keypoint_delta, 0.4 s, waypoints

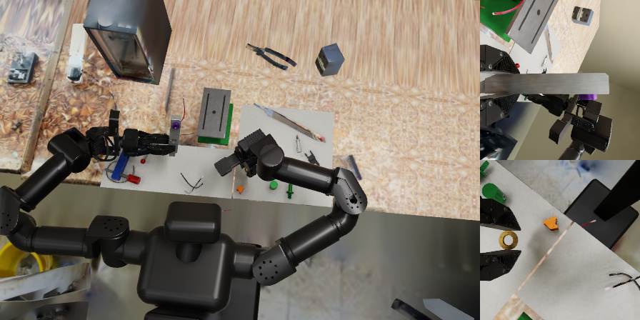R 30 1348 353, -3 100 -7, -54 4 84, 28. L -232 1218 406, 98 21 1, 10 -39 -91, 26. Camera 1445, 0 96 28, 100 0 0

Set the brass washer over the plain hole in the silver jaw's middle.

R442385521550489516585493470 L498507500498500515508462471
